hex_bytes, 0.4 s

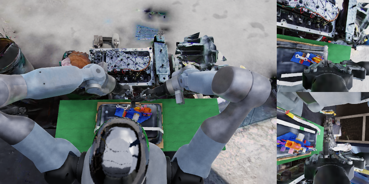R -9 964 354, -85 50 -14, -50 -86 -8, 20. L -19 964 380, 49 87 8, 86 -50 13, 11. Camera 1726, 1 92 38, 100 -1 0

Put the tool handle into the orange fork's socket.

800800800800800800A8781680D7FA7FE804800FFF
